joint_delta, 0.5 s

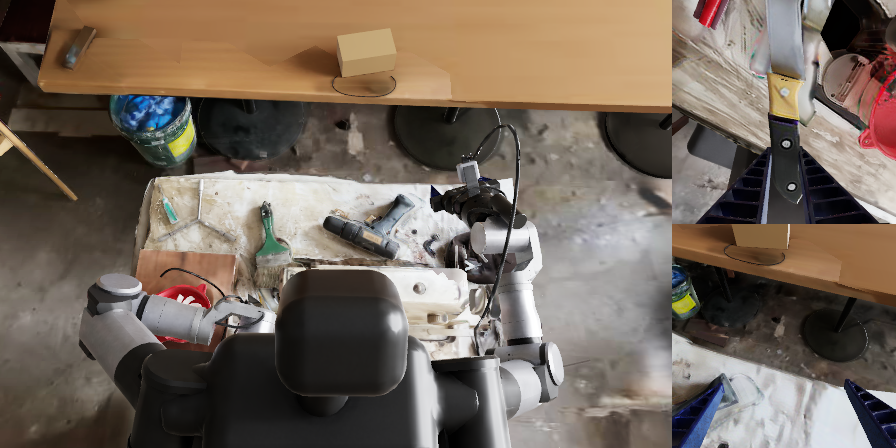R joints -17 -36 1 -89 -47 46 -106, 530 -319 169, 77 22 -61, 29 -96 3, 103. L joints -46 49 -91 -133 29 77 -49, 130 101 78, 8 -9 -99, 58 -81 12, 25. Camera -27 -11 1427, 33 -1 -94, 0 -100 1

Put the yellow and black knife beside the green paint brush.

L476635498407553410581475
